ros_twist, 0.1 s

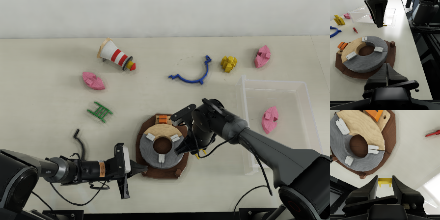R 226 -111 88, -6 1 -100, 53 -85 -4, 35. L 166 59 52, 14 -81 -57, -99 -17 -1, 0. Camera 9 -10 834, 42 -1 -91, -1 -100 0

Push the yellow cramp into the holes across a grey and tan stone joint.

right_twist: {linear: {x: 0.027, y: 0.001, z: 0.007}, angular: {x: 0.03, y: 0.05, z: -0.76}}
right_gripper: {position: 0.023}
left_twist: {linear: {x: 0.000, y: 0.000, z: 0.000}, angular: {x: 0.00, y: 0.00, z: 0.00}}
left_gripper: {position: 0.000}
